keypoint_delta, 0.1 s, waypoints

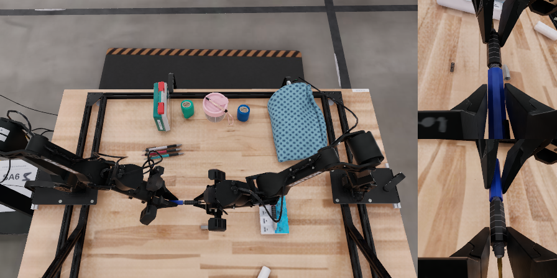R -46 943 229, -82 57 5, 0 -7 100, 13. L -120 946 232, 83 52 -20, -4 -30 -95, 13. Camera 1044, -1 90 43, 100 1 0

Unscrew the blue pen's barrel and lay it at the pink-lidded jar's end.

R504500499501501506501501497 L501500501500503510499496486
